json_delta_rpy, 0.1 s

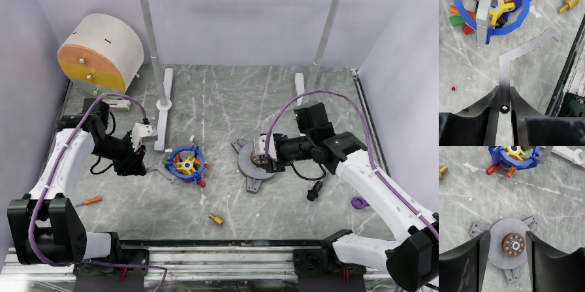R 237 -94 200, 14 80 -58, 91 14 40, 44. L 224 223 148, 10 -67 -73, -92 -34 18, 13. Camera -175 42 954, 51 -4 -86, -1 -100 4

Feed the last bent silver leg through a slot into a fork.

{"right": {"position": {"x": 0.6, "y": 1.2, "z": 1.0}, "rotation": {"roll": 2.5, "pitch": -3.1, "yaw": 1.1}, "grip": 0.50}, "left": {"position": {"x": 3.4, "y": -9.7, "z": 5.6}, "rotation": {"roll": -0.2, "pitch": 1.2, "yaw": -0.6}, "grip": 0.00}}
